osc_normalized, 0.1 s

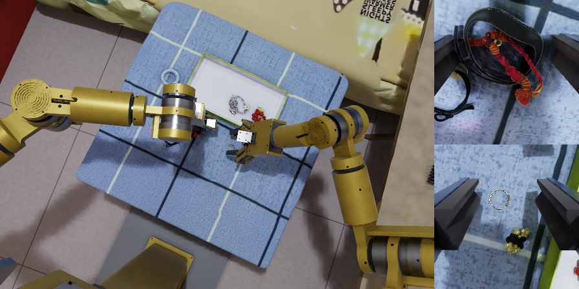R 456 -53 49, -10 41 -91, 97 26 1, 46. L 460 78 11, 3 1 -100, 30 -95 0, 72. Camera 299 -74 1057, 13 6 -99, 42 -91 0

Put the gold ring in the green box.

[-0.006, -0.002, -0.005, 0.000, 0.000, 0.000, -0.05, 0.000, 0.000, 0.000, 0.000, 0.000, 0.000, -0.62]
